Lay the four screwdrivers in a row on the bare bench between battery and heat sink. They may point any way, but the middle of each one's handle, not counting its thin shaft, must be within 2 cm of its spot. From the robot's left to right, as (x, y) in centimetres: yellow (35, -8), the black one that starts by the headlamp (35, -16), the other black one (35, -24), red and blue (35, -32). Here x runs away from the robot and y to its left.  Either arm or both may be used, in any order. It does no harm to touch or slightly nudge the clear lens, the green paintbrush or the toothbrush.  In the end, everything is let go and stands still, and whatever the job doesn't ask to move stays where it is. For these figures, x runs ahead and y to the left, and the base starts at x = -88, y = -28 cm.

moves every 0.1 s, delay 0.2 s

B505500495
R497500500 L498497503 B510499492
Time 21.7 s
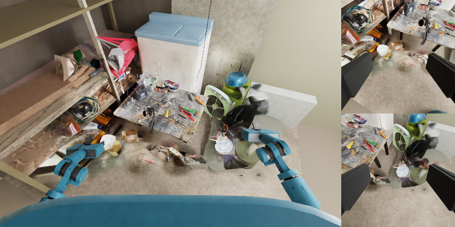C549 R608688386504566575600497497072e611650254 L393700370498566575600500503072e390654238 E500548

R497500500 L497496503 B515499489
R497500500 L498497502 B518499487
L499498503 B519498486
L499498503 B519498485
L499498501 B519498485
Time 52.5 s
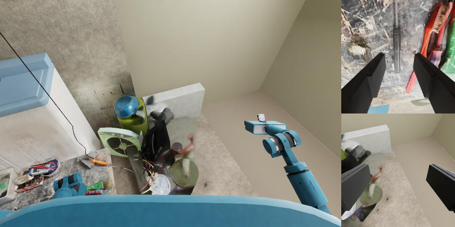C549 R608672386504566575600497498072e613649259 L372768309501600500490500599035e409649259 E500548

L499507501
L500506501
L500505501
L500504500
L499504500
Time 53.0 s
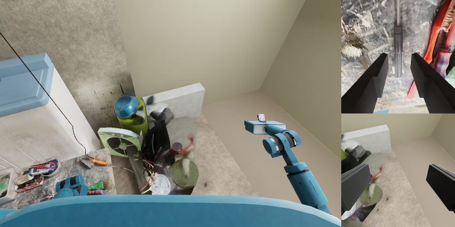C549 R608672386504566575600497498072e613649259 L372772308501600499489501599030e407649261 E500548

L500504500
L499504500
L500503500
L500503500
L500503500e493501499
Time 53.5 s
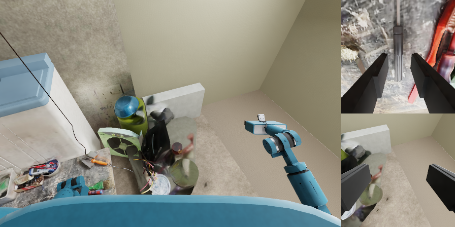C549 R608672386504566575600497498072e613649259 L372775308501600499489501599030e405649262 E500548

L499502500e493501498
L499502499
L500502500
L500502500
L499502500
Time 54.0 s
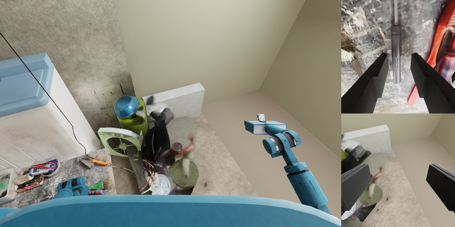C549 R608672386504566575600497498072e613649259 L372776308501600500489500599030e403649262 E500548

L500502500
L500502500
L500502500
L500502500
L500502500
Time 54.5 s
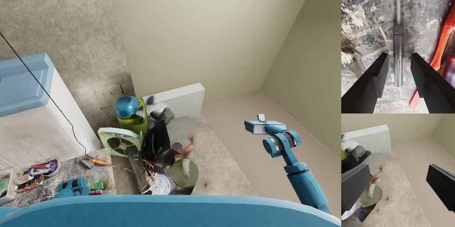C549 R608672386504566575600497498072e613649259 L372777308501600499489501599030e402649263 E500548

hold
hold
hold
hold
hold
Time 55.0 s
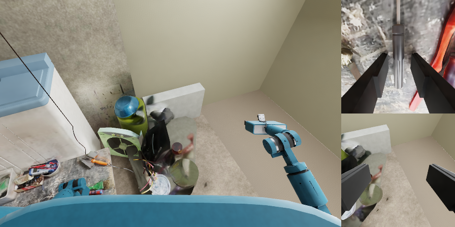C549 R608672386504566575600497498072e613649259 L372778308501600499489501599030e401649263 E500548

L499500500500501500470
L500500500500501500470
L500500500500500500482
L500500500500500500488
L499500500500500500488
L500500500500500500488
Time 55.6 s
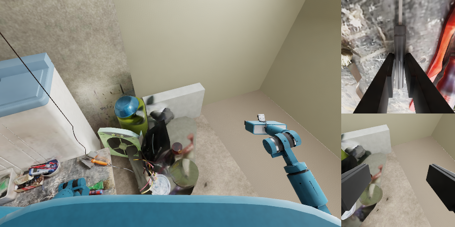C549 R608672386504566575600497498072e613649259 L372778308501600499490501599012e401649263 E500548

L500494500
L500488500
L498487501
L495488501
L494488502
L497493501
L500498500
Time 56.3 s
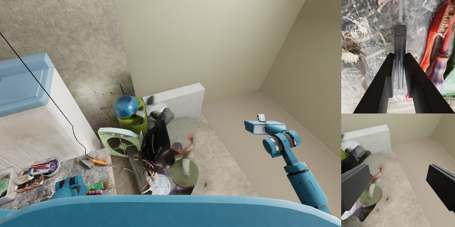C549 R608672386504566575600497498072e613649259 L370772309500600500490500600012e404649261 E500548

hold
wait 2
L495497501
L490493503
L489492503
L487496503500504500490
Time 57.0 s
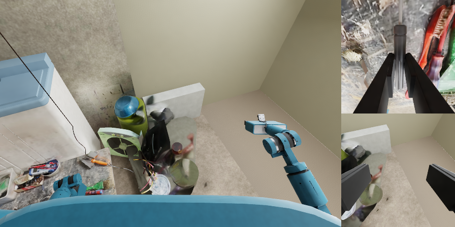C549 R608672386504566575600497498072e613649259 L369770309501600499490501600012e404650260 E500548

L486499504500508500490
L485499503500509500490
L486499503500509500490
L486499503499509500490
L485499504500509500490
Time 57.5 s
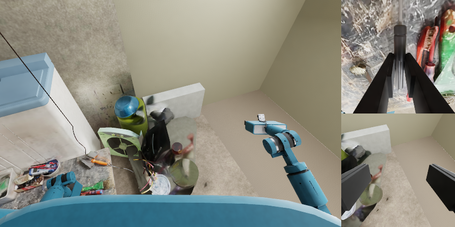C549 R608672386504566575600497498072e613649259 L362769310501600499501501600012e398649261 E500548

L485499504500510500490
L486500503500509501490
L486500503500509501490
L486500503500509500490
L485499503500509500490
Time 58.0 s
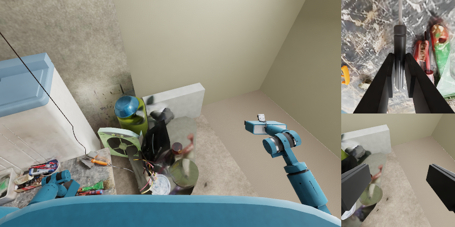C549 R608672386504566575600497498072e613649259 L355769312501600499519501598012e391648264 E500548

L486499503500509500490
L486499503500509500490
L485499504500509500490
L485499504500509500490
L486499504500509500490
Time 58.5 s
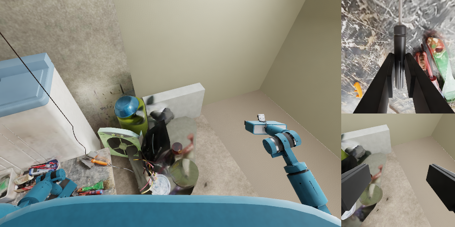C549 R608672386504566575600497498072e613649259 L348769314501600499536500593012e383645268 E500548

L486499503500509500490
L486499503500509500490
L485499504500509500490
L486499504500509501490
L485498504500509501490
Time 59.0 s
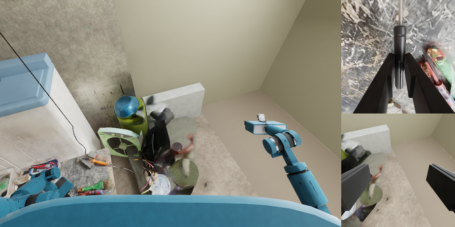C549 R608672386504566575600497498072e613649259 L341769315501600499552500586012e375641274 E500548

L486499503500509500490
L484497504499509500490
L486501503500509500490
L486501504500509500490
L485499502499509500490e490501503
